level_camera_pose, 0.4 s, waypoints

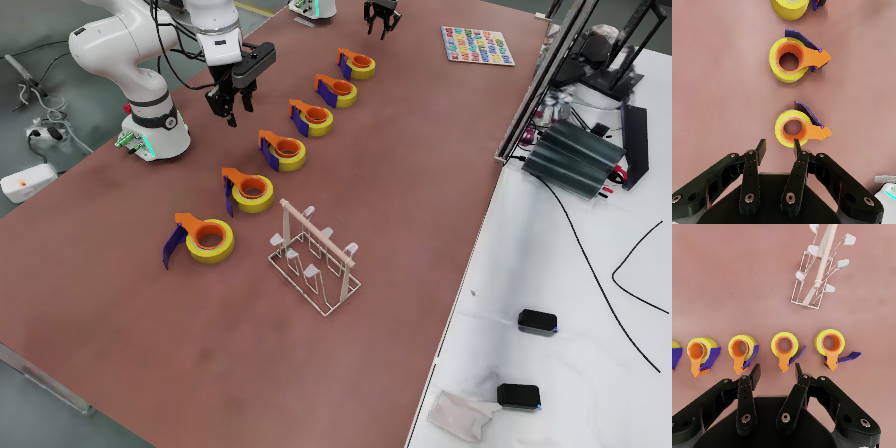R -190 577 737, 10 100 -2, -49 3 -87, 61. L 195 698 1406, -13 99 -1, -88 -11 45, 51. Camera 873, 5 80 60, 100 -6 0
R452644434510600498451503413061 L549674601487599499412489545051

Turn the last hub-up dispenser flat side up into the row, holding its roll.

L549674604487599500412488546050
